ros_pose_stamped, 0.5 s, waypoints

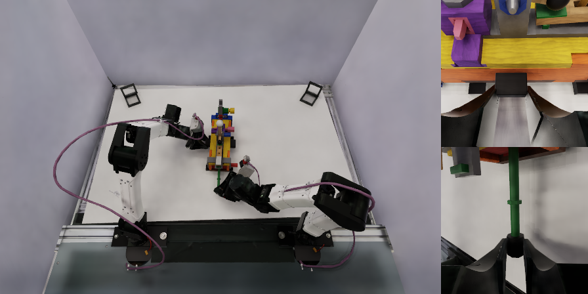R 168 9 39, 57 55 -61, -3 -73 -68, 20. L 385 66 45, -5 -94 -35, -100 5 0, 34. Camera -184 -1 961, 51 1 -86, 0 -100 -1
right_pose: {position: {x: 0.1683, y: 0.0090, z: 0.0394}, orientation: {x: -0.890, y: 0.121, z: -0.271, w: 0.347}}
right_gripper: {position: 0.0196}
left_pose: {position: {x: 0.3852, y: 0.0661, z: 0.0449}, orientation: {x: 0.566, y: -0.595, z: 0.391, w: 0.415}}
left_gripper: {position: 0.0339}

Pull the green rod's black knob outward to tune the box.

right_pose: {position: {x: 0.1605, y: 0.0095, z: 0.0382}, orientation: {x: -0.893, y: 0.112, z: -0.259, w: 0.350}}
right_gripper: {position: 0.0000}
left_pose: {position: {x: 0.3864, y: 0.0670, z: 0.0458}, orientation: {x: 0.562, y: -0.595, z: 0.395, w: 0.418}}
left_gripper: {position: 0.0000}
